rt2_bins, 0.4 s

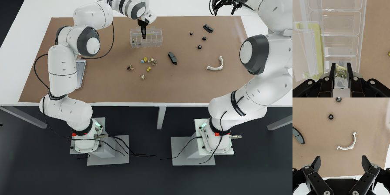R 520 -410 337, -6 -6 -100, -3 -100 6, 87. L 627 43 83, 0 0 -100, -100 -8 0, 22. Camera -302 3 987, 43 2 -90, 1 -100 -2

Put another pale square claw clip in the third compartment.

0 128 128 128 128 128 128 0 128 128 117 128 128 128 254
